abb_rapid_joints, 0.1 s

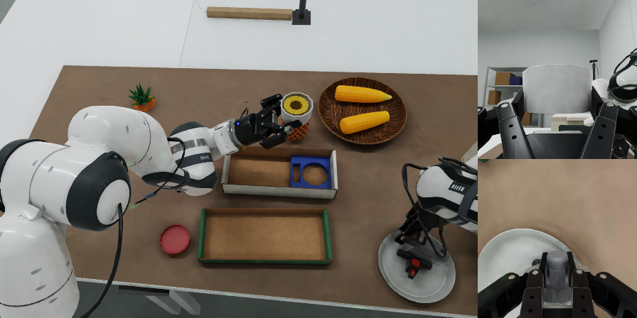R joints -8 -15 8 -158 26 133 -86, 340 -317 39, -16 32 -93, 91 -32 -27, 25. L joints -10 30 -12 -118 -121 77 149, 540 -31 284, 5 -84 53, -100 -5 1, 70. Camera -4 16 949, 52 10 -85, 10 -99 -6
T_ROB_R: MoveAbsJ [-7.9,-14.8,7.8,-157.6,26.2,132.8,-86.2], vmax, fine, tool0;
T_ROB_R: g_MoveTo 25.3;
T_ROB_L: MoveAbsJ [-9.6,30.2,-11.9,-117.9,-120.7,76.5,149.1], vmax, fine, tool0;
T_ROB_L: g_MoveTo 70.3;

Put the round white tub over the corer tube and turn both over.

T_ROB_R: MoveAbsJ [-7.8,-15.4,7.5,-157.8,26.1,132.7,-86.3], vmax, fine, tool0;
T_ROB_R: g_MoveTo 0.0;
T_ROB_L: g_MoveTo 29.9;
